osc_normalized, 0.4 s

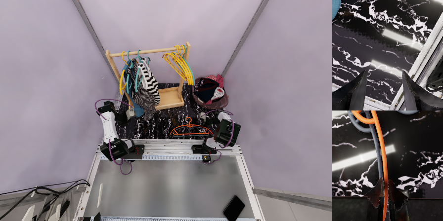R 208 -306 45, 16 65 -74, 96 -29 -5, 5. L 173 333 179, 24 -43 -87, -92 -38 -7, 45. Camera -180 12 952, 52 1 -86, 1 -100 -1

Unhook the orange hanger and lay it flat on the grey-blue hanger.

[0.002, -0.001, -0.015, -0.006, -0.003, -0.001, 1.00, 0.000, 0.000, 0.000, 0.000, 0.000, 0.000, -0.04]
